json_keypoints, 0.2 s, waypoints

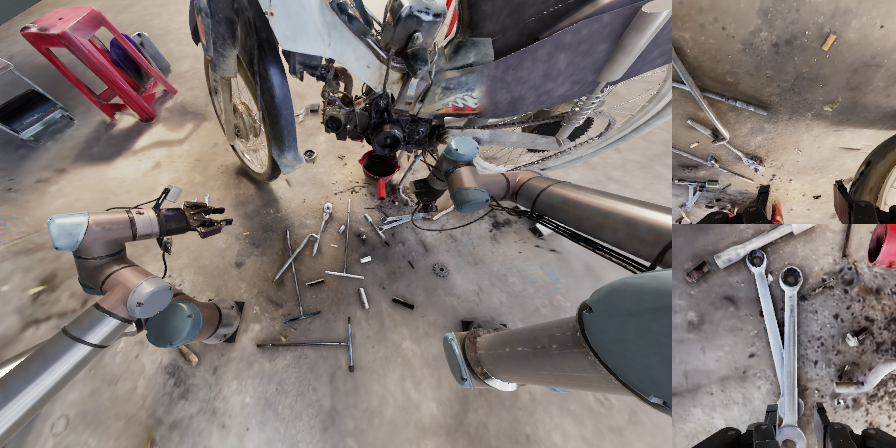R 480 -281 87, 0 0 -100, 98 19 0, 32. L 323 417 247, 51 -49 -71, 70 72 0, 53. Camera 72 -2 782, 41 8 -91, 8 -100 -6
{"right": {"points": [480.0, -280.8, 207.3, 454.7, -285.7, 87.2, 505.6, -275.8, 87.3]}, "left": {"points": [262.0, 476.3, 332.4, 348.2, 443.5, 247.4, 297.5, 391.1, 247.5]}}

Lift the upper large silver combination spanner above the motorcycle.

{"right": {"points": [480.1, -281.7, 205.1, 454.7, -286.6, 85.1, 505.3, -276.8, 85.1]}, "left": {"points": [262.1, 476.3, 332.4, 348.5, 443.7, 247.4, 297.3, 390.8, 247.5]}}
